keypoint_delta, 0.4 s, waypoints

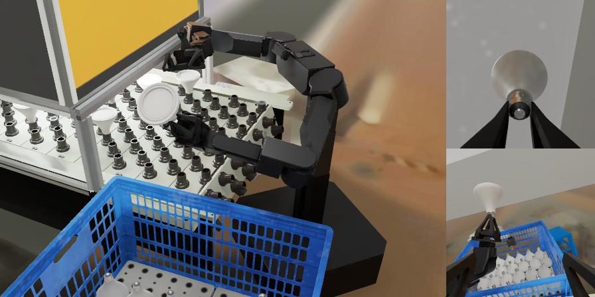R -155 672 1470, -38 -2 -92, -90 24 37, 98. L -142 697 1173, -45 -74 -50, -31 65 -69, 23. Camera 1156, 0 56 83, 100 0 0

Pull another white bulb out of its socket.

R469590564454472505473512534 L507531437506588445484578416
